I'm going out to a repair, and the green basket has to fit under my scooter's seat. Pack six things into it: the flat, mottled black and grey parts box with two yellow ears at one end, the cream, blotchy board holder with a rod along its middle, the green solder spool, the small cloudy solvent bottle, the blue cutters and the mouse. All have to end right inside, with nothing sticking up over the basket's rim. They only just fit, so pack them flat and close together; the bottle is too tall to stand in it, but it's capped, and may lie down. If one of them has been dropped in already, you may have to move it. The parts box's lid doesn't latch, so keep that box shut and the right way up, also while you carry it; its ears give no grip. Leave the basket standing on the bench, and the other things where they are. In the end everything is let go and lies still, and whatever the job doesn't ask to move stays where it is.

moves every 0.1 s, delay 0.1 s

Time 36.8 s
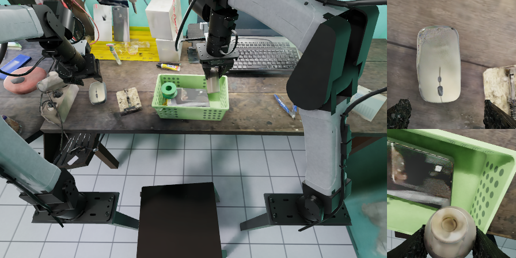C559 R514607360496600504599503517038 L412623371496596527598498522063

R510493501503504496490 L491493510505496503500
R509493501503503496490 L491493510505496503500
R508493501502503496490 L491494508504497503500
R506494501502502497490 L492494507504498503500
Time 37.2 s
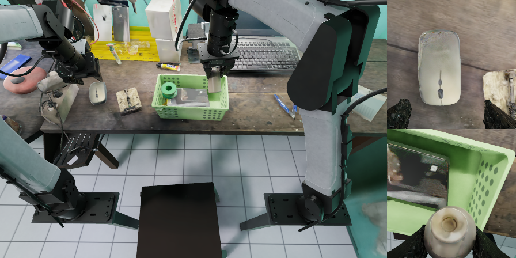C559 R515607360498600505599501515038 L411622372495596529597498524063

R503496501 L495495505503499503500
R500496502 L498496503
R498496502 L499499502
R498496502 L501500501
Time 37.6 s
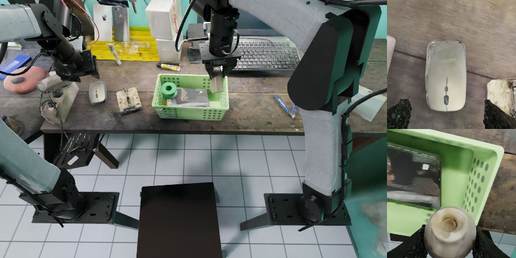C559 R517607360502600505599498513038 L409621374492595532597500525063

R498497501
R498498501
hold
hold
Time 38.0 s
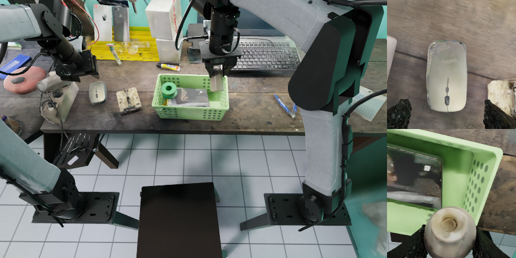C559 R517605360501600506599498513038 L409621374492594532597500525063

hold
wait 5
R501509500497500499490 L499505501500500499509
R501517499496499497490 L499510503500499499509
R502527499493499495490 L499518505500499499505
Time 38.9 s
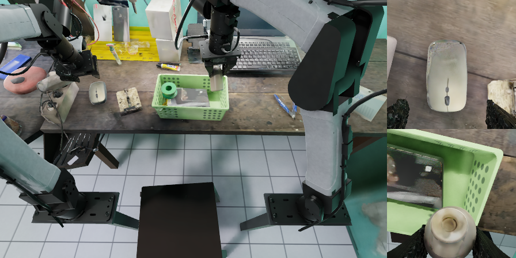C559 R516605360501600507599498513038 L409621374491594532597500525068

R503537499490499493490 L499527506
R504548498488499491490 L498537504499499499500
R505552497487499490490 L498545501497498499500
R505542497489499492490 L498539498496498499500
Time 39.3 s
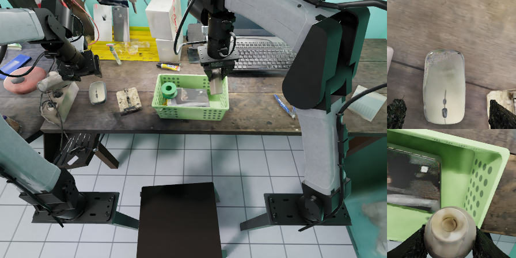C559 R516611360504600502599496513038 L409624376491593535597499526071

R506537497491499493490 L497534500497498499500
R506535497493499494490 L497530499
R506536497493499494490 L497532497497499500500
R506536498493499494490 L497531495496499500500
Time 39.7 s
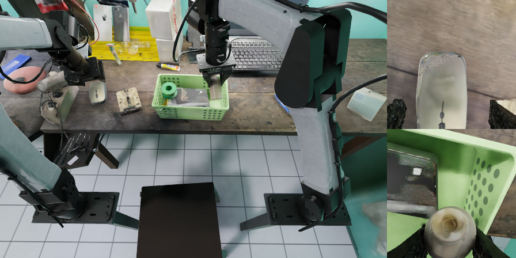C559 R517616360507600497599493514038 L409630378491593535597499526071

R504535500494499495490 L497529495496498500500
R503535501495499495490 L497526495496499500500
R503535501496499496490 L497526494496499500500
R504536500496499496490 L497527493495499499500
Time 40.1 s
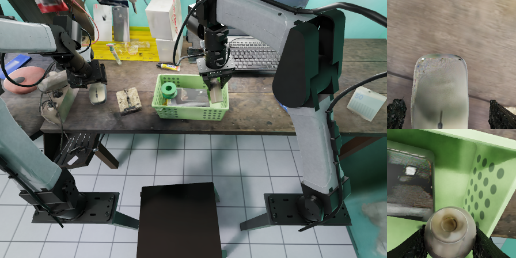C559 R517619359509599495599492514038 L409633379491593535597499526071

R504536500496499496490 L497528492495499499500
R503532501497499497490 L497526492495499499500
R502528502497499497490 L497524491495499499500
R502526501497499497490 L498521491495499500500
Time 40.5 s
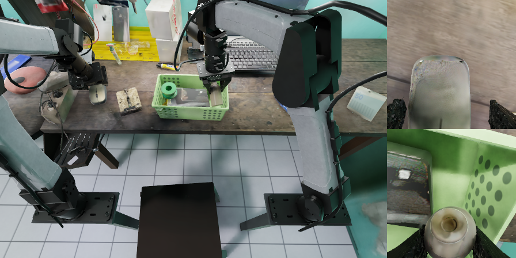C559 R517623359509599494599491514038 L409635379491593535596499526071

R503524501497499497490 L498520491495499500500
R503524501497499497490 L498520490495499499500
R503524500497499496490 L498520490495499499500
R504524500497499496490 L498518491495499500500
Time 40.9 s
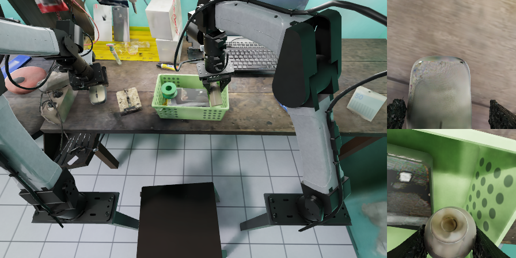C559 R517623360509599494599492514038 L408637379491594534596499526071

R504522500497499497490 L499510495
R502515500498499498490 L500503499
R501506501
hold
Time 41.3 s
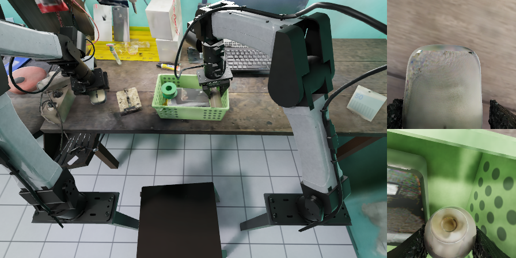C559 R518629359512599492598489514038 L408641377491595531596500527071

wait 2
R501499499
R501499499
R501499499
R501499499
R501499499
R501499499
R501499499
R501499499499500500514 L500499499500500499460
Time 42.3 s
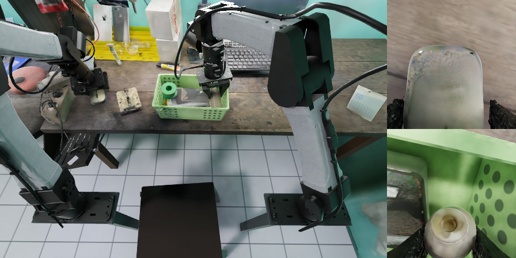C559 R518629360512599492598489515038 L408641377491595531596500527071

R501499499499500500507 L500499500500500500460
R501499499499500500506 L501499500500500499460
R501499499 L501499500500500499460
L501499500500500499460
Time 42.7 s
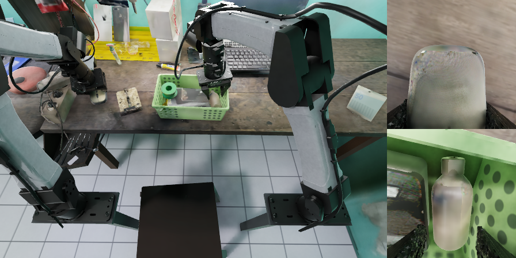C559 R518629360512599492598489515045 L408641377491595531596500527056

R500499498
R500499498
R500499498
hold
hold
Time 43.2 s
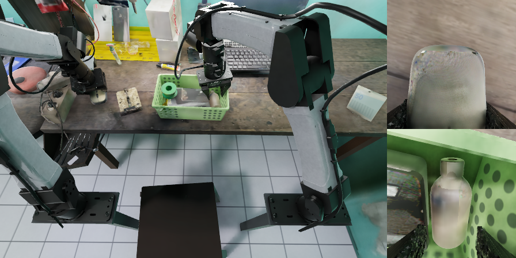C559 R518629359512599492598489515045 L408641377491595531596500528056

hold
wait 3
R498494501501500501500 L500493498
R498488500502500501500 L500487496499500500490
R497479501504500503500 L503475494498501500490
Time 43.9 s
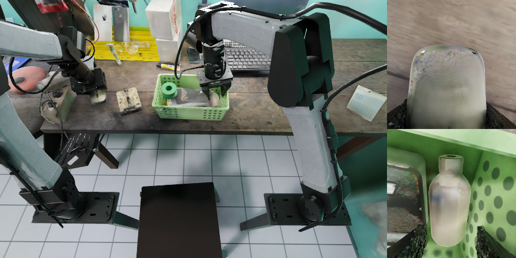C559 R518629359513599491598489516045 L408641377491595531596500528056

R496471501506500504500 L506463493497502500490
R496459501508500505500 L515446496499504500490
R496447501510501506500 L523433500502505499490
R499437502513501507500 L539431500504506499490
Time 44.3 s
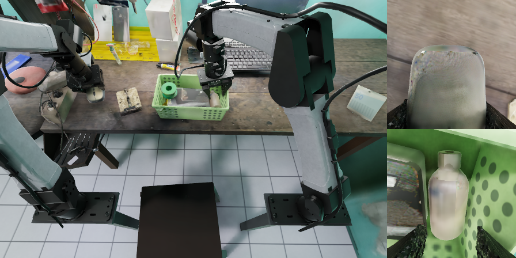C559 R518626359512599492598489516045 L409634375491596527596501527056

R503434501514501507500 L551435497504508499490
R514450501513501506500 L554453492502507499490
R522467503512501505500 L549466489500505499490
R529482503511501503500 L544475488500503499490
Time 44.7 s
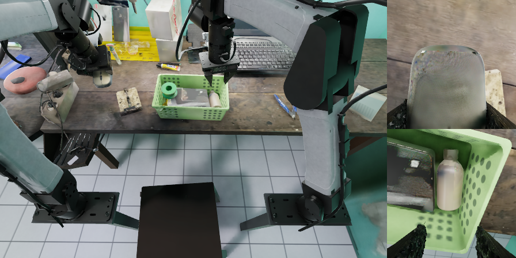C559 R519612358506600501599494515045 L424618376495595531598499518056

R522491510510501503500 L528479492
R521494515512500503500 L529480495503501500490
R522495515513499504500 L533481496504501500490
R529496512513499504500 L542481496504502501490
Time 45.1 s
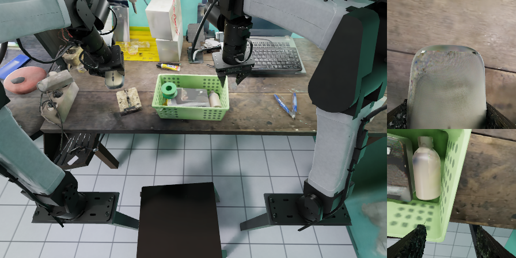C559 R528612356507600501599493513045 L435616372498596528599498515056

R521491514513500504500 L532482498504502501490
R521491516514499504500 L530484499504501501490
R522494515514499504500 L530488499504500502490
R529498513514499504500 L537489498503501502490
